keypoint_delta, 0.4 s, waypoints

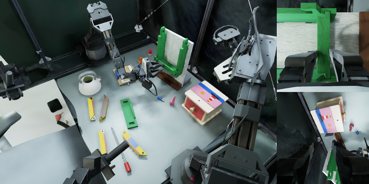R 310 438 434, 16 89 43, -92 29 -25, 31. L 122 660 747, 95 1 31, -1 100 -1, 22. Camera 794, -1 76 65, 100 1 0

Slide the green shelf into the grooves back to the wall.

R500500500504499501496502499 L499502485502480492502525491
